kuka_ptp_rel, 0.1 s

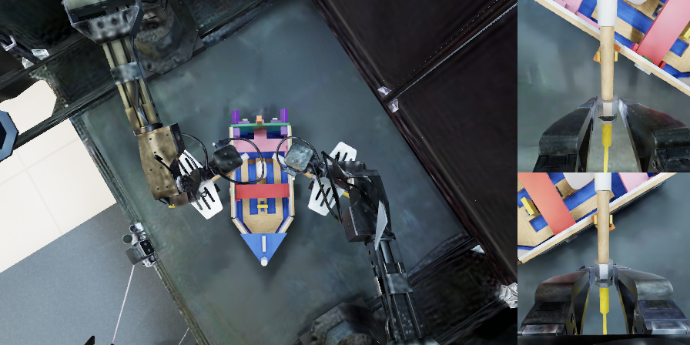R joints -25 10 12 12 59 -61, 140 -75 110, -10 19 -98, 86 51 1, 20. L joints -15 20 0 12 74 -112, -80 50 109, 21 1 -98, 4 -100 0, 19. Camera -4 -55 863, 5 8 -100, 85 -52 0

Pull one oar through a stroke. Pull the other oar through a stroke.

R: PTP_REL {A1 -0.58, A2 0.08, A3 1.03, A4 1.62, A5 -1.55, A6 -1.69}
R: GRIP(0.0)
L: PTP_REL {A1 -0.51, A2 0.62, A3 0.05, A4 1.20, A5 0.06, A6 -1.07}
L: GRIP(0.0)
